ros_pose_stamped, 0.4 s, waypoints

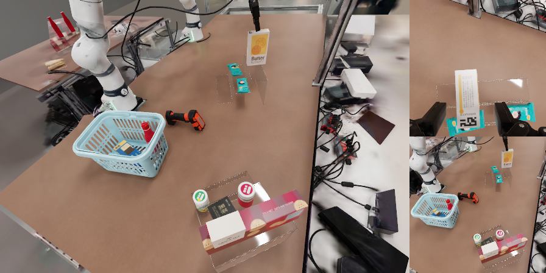R 648 379 328, 22 8 -97, 34 -94 0, 64. Camera 841 -541 643, -36 56 -75, 91 41 -13
pose: {position: {x: 0.6479, y: 0.3786, z: 0.3278}, orientation: {x: -0.978, y: -0.171, z: -0.116, w: 0.019}}
gripper: {position: 0.0638}

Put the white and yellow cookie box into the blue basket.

pose: {position: {x: 0.6565, y: 0.3895, z: 0.2833}, orientation: {x: -0.973, y: -0.200, z: -0.117, w: 0.023}}
